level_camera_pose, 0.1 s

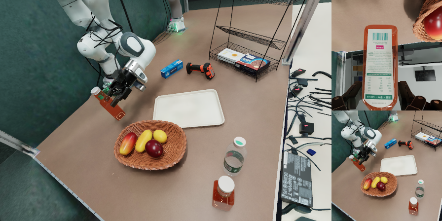R -379 435 506, -66 35 -67, 70 -4 -71, 59. Camera 635, -16 73 67, 98 21 0
R405609377434535433570496429059

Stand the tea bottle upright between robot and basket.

R404618376432526431572501430018
